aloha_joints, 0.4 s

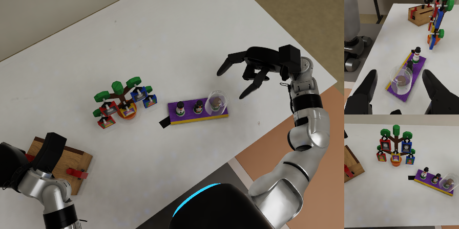R joints -25 -73 1 44 43 -9 61, 283 -283 148, -9 86 -50, 99 10 0, 81, tips -5 51 146, -3 147 143, -47 55 75. L joints -54 54 -26 16 34 47 -22, 415 314 118, 16 5 -99, 94 30 17, 29, tips 12 83 134, 13 130 132, 55 59 67. Camera 116 21 765, 28 -17 -95, -54 -84 -1
[-0.950, 0.944, -0.458, 0.287, 0.592, 0.818, -0.387, 0.29, 0.012, 0.083, 0.134, 0.013, 0.130, 0.132, 0.055, 0.059, 0.067, -0.431, -1.265, 0.009, 0.775, 0.748, -0.149, 1.060, 0.83, -0.005, 0.051, 0.146, -0.003, 0.147, 0.143, -0.047, 0.055, 0.075]

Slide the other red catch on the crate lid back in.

[-0.896, 1.018, -0.394, 0.027, 0.525, 1.006, -0.622, 0.36, 0.012, 0.084, 0.134, 0.013, 0.130, 0.132, 0.055, 0.059, 0.066, -0.431, -1.265, 0.009, 0.775, 0.748, -0.149, 1.060, 0.91, -0.005, 0.052, 0.146, -0.003, 0.147, 0.143, -0.047, 0.055, 0.075]
